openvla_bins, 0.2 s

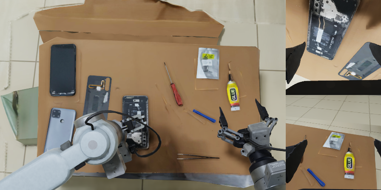R 243 22 1114, -21 -80 56, 98 -21 7, 92. L -51 83 1199, 16 -6 98, -93 33 18, 92. Camera 1224, 0 -30 -95

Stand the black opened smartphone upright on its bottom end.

129 128 128 128 128 128 255 135 129 132 130 114 151 255
